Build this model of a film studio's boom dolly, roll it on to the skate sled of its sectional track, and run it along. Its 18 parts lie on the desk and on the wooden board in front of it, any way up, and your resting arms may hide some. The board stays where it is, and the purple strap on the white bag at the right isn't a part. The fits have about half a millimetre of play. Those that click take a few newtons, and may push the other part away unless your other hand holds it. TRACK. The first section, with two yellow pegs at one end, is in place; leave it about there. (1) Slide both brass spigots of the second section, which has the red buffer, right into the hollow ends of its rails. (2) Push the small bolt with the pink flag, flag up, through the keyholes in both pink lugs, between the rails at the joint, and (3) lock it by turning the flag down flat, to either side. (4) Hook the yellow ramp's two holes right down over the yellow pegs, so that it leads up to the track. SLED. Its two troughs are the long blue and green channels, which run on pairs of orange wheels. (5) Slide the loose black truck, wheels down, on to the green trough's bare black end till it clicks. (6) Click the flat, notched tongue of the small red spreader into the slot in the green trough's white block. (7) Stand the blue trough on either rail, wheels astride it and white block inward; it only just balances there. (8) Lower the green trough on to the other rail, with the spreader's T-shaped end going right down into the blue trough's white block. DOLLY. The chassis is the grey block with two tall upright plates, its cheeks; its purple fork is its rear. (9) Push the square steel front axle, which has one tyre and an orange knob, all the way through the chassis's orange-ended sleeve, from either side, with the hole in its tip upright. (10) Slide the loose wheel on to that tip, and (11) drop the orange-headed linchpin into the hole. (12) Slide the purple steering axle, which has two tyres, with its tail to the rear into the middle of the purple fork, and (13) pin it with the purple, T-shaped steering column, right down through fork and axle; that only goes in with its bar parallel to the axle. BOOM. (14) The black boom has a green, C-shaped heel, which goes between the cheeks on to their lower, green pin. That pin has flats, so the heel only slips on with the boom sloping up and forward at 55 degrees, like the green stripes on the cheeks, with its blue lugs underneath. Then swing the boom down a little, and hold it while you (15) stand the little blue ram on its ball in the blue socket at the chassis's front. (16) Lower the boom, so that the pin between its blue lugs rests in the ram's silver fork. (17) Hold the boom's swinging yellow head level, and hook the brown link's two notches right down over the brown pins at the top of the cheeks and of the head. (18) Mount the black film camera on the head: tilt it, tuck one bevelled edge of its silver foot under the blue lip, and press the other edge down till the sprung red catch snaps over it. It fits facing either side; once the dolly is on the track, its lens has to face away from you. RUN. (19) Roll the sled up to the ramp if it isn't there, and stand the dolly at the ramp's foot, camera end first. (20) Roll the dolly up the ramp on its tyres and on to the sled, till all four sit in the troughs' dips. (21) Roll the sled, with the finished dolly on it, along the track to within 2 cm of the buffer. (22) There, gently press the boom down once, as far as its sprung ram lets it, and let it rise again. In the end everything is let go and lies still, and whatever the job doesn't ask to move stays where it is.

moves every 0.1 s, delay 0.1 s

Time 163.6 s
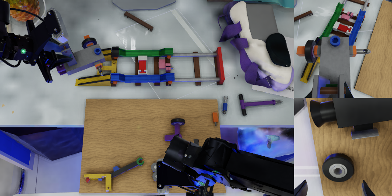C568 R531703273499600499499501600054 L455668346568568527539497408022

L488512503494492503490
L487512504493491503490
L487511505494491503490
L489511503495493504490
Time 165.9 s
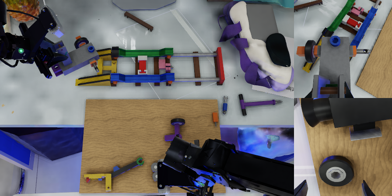C568 R532706273500600499500501600054 L451671347564571529549491413022

R498508501
R498506501
R498505500
R498506500
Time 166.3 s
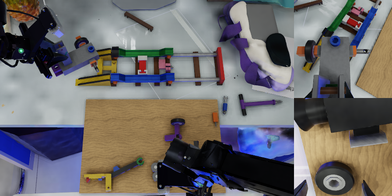C568 R532709273500600499500501600054 L451671347564571529549491413022

R498504500500500501460
R498502500500500501460
R498501499500500501460
R499501499499500500461
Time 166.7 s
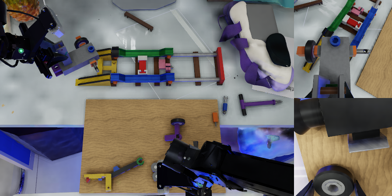C568 R532710273500600500500500600039 L451671347564571529549491413022

R499501499499500500461
R499500499499500501461
hold
R498500499
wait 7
R499497499
R499494499
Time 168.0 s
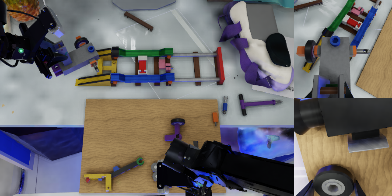C568 R531710273499600499501501600039 L451671347564571529549491413022

R499484501501500500490
R502475506504501499490
R496474516508504502490
R491477524511506505490
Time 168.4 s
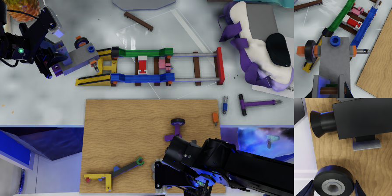C568 R529704273494600498500502600039 L451671347564571529549491413022

R485481531514508508490
R481482534515509510490
R488488525512507507490
R486488526512508508490
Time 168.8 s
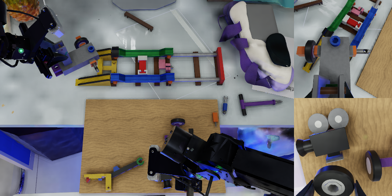C568 R521698280482598510508492599039 L451671347564571529549491413022

R483486530514509509490
R479485536516510512490
R478484538516511513490
R478485537516511513490
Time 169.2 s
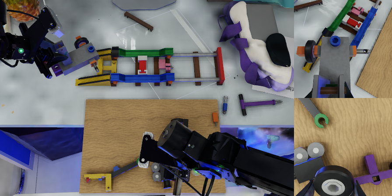C568 R513695289469592523518482597039 L451671347564571529549491413022

R478486536516511513490
R479487536516511514490
R478486537516512515490
R479485537516512515490
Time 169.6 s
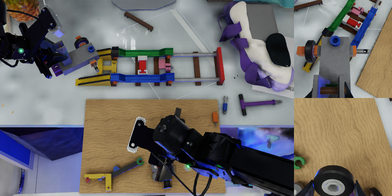C568 R503692299455581539531473591039 L451671347564571529549491413022

R479484537516512515490
R480484537516512515490
R480484537515513516490
R480483536515513516490
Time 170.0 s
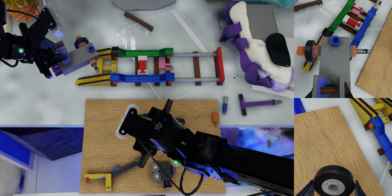C568 R493689309446565554544468584039 L451671347564571529549491413022

R481482536515513517490
R482482536515513517490
R482481535515513517490
R482480536515514517490
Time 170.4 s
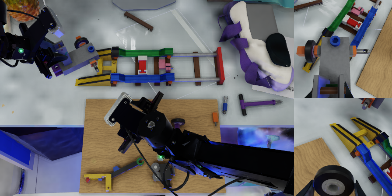C568 R484687319441546567558467574039 L451671347564571529549491413022

R484479534514514517490
R492481525511511513490
R495483521509510511490
R495484520508510510490
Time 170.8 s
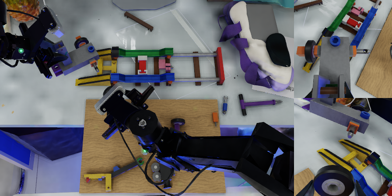C568 R477685327441527576570469565039 L451671347564571529549491413022

R496486519507510509490
R498487516506509508490
R499488514505509507490
R501489513504508506490
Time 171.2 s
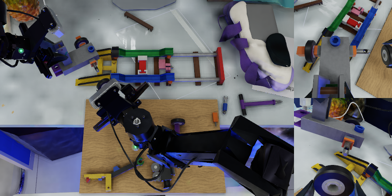C568 R473683332443518581575471559039 L451671347564571529549491413022

R501489512504508506490
R502490512504508506490
R502490512504508506490
R503490510503507505490
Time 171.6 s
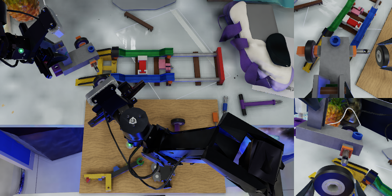C568 R470682335445513583578473556039 L451671347564571529549491413022

R505491507502506504490
R506492506502506503490
R506493506502506503490
R507493505501506502490
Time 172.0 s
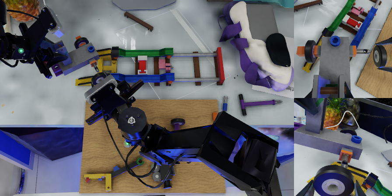C568 R470682336446510584579474555039 L451671347564571529549491413022

R507492505501505502490
R505493504501504502490
R502495502
R502496501
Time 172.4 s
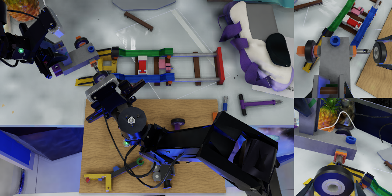C568 R471681337449509586582474551039 L451671347564571529549491413022

R501498500
hold
hold
hold
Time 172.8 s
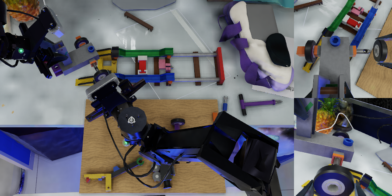C568 R471680337450508586583475550039 L451671347564571529549491413022

hold
R499501502
R498502504499499500490
R497502505
R496505505
R497506503
R498506501
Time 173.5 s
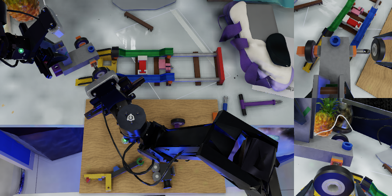C568 R470679338450508586583476550039 L451671347564571529549491413022

R499505500
R499505500
R499505500
R499504500
R499502501
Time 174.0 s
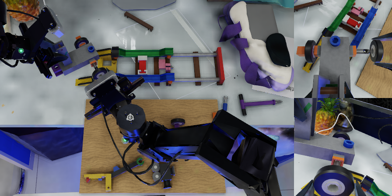C568 R470680338449508586582475551039 L451671347564571529549491413022

hold
hold
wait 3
R499500501
R499501503499500500490
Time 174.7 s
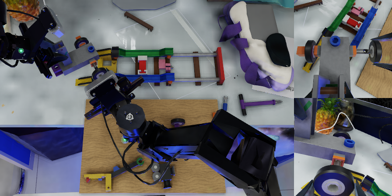C568 R470681339449509586582475551039 L451671347564571529549491413022

R498501504
R497501506
R497501506
R497500507
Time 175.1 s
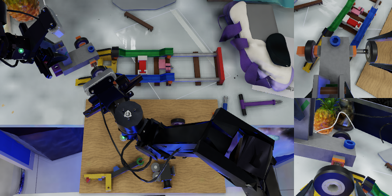C568 R469681340449510586582476551039 L451671347564571529549491413022

R496500507
R497500504
R498500504
R497500505
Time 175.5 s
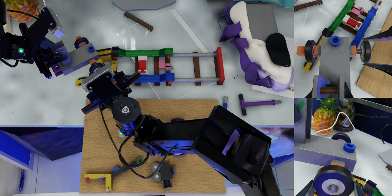C568 R468681342449510586582476551039 L451671347564571529549491413022

R498500505
R498500504
R498500503
R499500502
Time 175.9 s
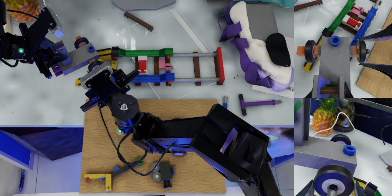C568 R467681344449510586582476551039 L451671347564571529549491413022

hold
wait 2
R500500501500500500514
R500500500500500500512
R500500500500500500510
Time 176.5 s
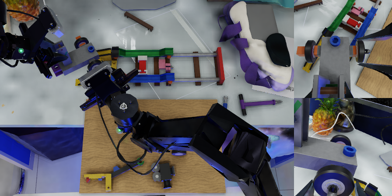C568 R467681344449510586582476551045 L451671347564571529549491413022

hold
hold
hold
R501500497
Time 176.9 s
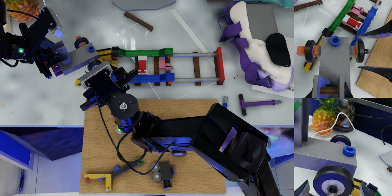C568 R467681344449510586582476551050 L451671347564571529549491413022

R503499494
R508497485
R511493478
R516492477500501501500
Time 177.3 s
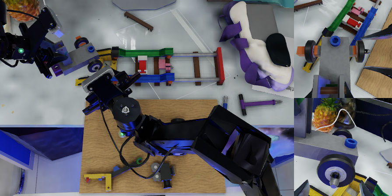C568 R469682341449511585581475552050 L451671347564571529549491413022

R520495478498501499500
R523499485494500497500
R524503492491500494500
R523508495490500493500
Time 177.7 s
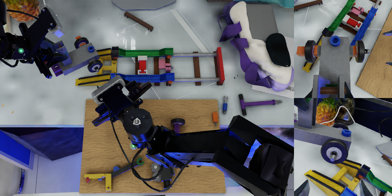C568 R476681334449516584581475554050 L451671347564571529549491413022

R523510495489500492500
R523511494488499492496
R523510494488500492500
R523511494487501492500
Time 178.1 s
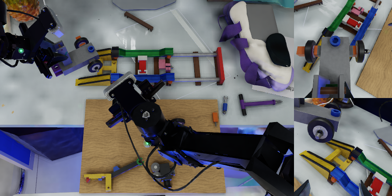C568 R484683333451532581578475557048 L451671347564571529549491413022

R523512494487501493500
R524511494487501493500
R524510493487502493500
R524510493487502493495
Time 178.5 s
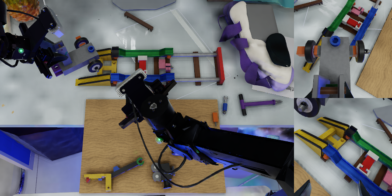C568 R493686331456548576577476560046 L451671347564571529549491413022

R523509494486503494495
R523509494486504494495
R524509493486504494500
R524509493486504495500
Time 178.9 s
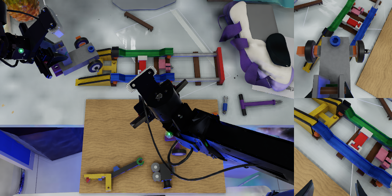C568 R502689330464563568577480560040 L451671347564571529549491413022

R524508493486505495500
R524508492486505495500
R524509492485506495500
R524509492485507495500
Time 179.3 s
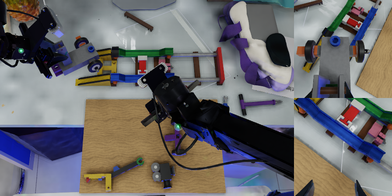C568 R510692328472576558580485558040 L451671347564571529549491413022

R524508492485507496500
R525510492484507496494
R525510492484508496494
R524510491484509496495
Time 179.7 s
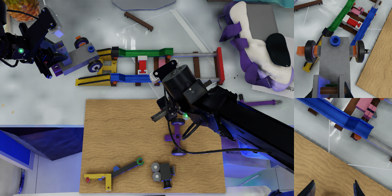C568 R519694327481587546585490552036 L451671347564571529549491413022

R524509490484509496500
R524509490484510496500
R525509490484510496500
R525509490483511497500
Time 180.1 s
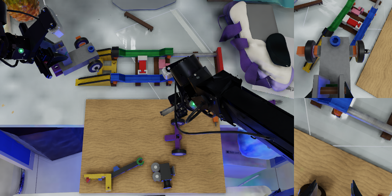C568 R527697325490595531590495543033 L451671347564571529549491413022

R524508490483511498500
R524508489484512498500
R524508489484512498500
R524507489483513498494
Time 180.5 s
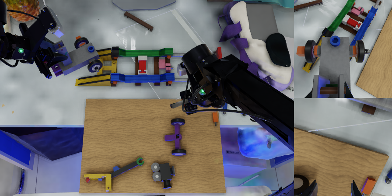C568 R536699324496599514596499529033 L451671347564571529549491413022

R522507489484513498494
R515505490488509499500
R512503491490507499500
R511502492491507500500
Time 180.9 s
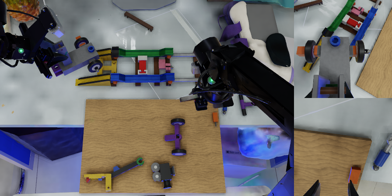C568 R543701322499600499599501515027 L451671347564571529549491413022

R512503492491507499500
R510503492492506499500
R507502493493505499500
R507502493494505500500
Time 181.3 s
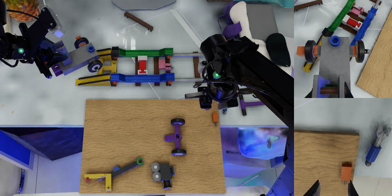C568 R546702322500600491600501507027 L451671347564571529549491413022

R508502493493505500500
R509502492493505500500
R506501493494503500500
R503500494496501500500
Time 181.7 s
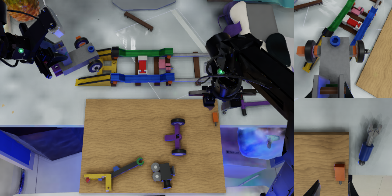C568 R549703321498599486600502501027 L451671347564571529549491413022

R501500495
R501500494
R501499494
R501499495
R501500496
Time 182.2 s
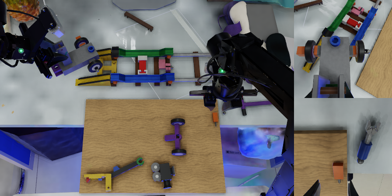C568 R549703321498599485600502500027 L451671347564571529549491413022

R500500498
hold
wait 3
R500505499500500499495
R500510498500500499495
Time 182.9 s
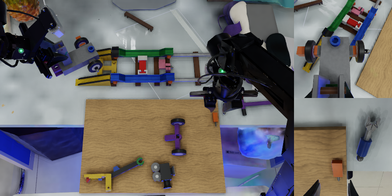C568 R549703320499599483600501500026 L451671347564571529549491413022

R500509498
R501508500
R501507500
R501509499
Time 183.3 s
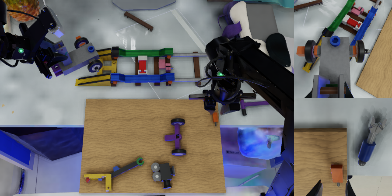C568 R549706319499599483600501501023 L451671347564571529549491413022

R500509500
R500506501
R500505500
R500505500
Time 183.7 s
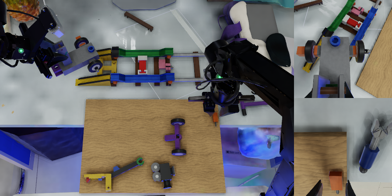C568 R549709319499599483600501501023 L451671347564571529549491413022

R500504500501501499477
R501502501501501500477
R500501500500500500488
R500501499500500500489
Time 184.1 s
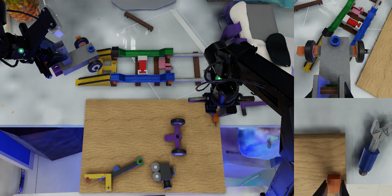C568 R549710319499599483600501500012 L451671347564571529549491413022

R500501500500500500489
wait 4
R500498499
R500495500
R499485501501499500490
R498476502
R491473505506495500490
R484477506510491500490
R477482508513488500490
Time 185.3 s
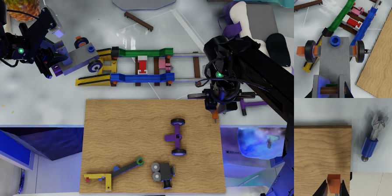C568 R547703319499599487600501504012 L451671347564571529549491413022

R475484511515487500490
R475486513517487500490
R475486513517488501490
R474486514517489501490
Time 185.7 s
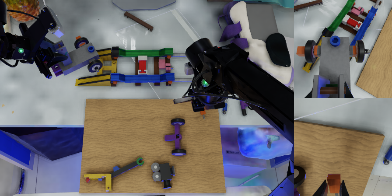C568 R537698321499600503598501520012 L451671347564571529549491413022

R474486515517490502490
R474485515517490503490
R473484515518491503490
R472484515518492503490
